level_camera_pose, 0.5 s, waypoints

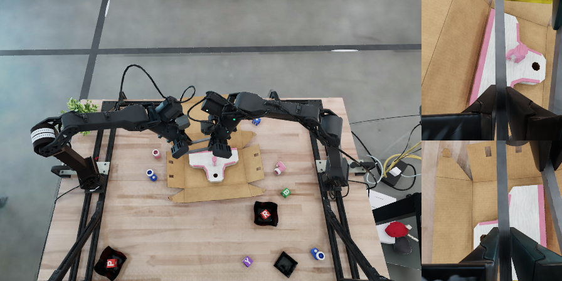R -1 872 388, -43 86 -26, -10 24 96, 9. L -83 896 418, 61 80 -3, 27 -24 -93, 9. Camera 1041, 0 90 43, 100 0 0
R500718347457586474490524596009 L479724355561580497527476407009

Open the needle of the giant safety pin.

R500721346446580474490524597005 L477725357554584511553477418000
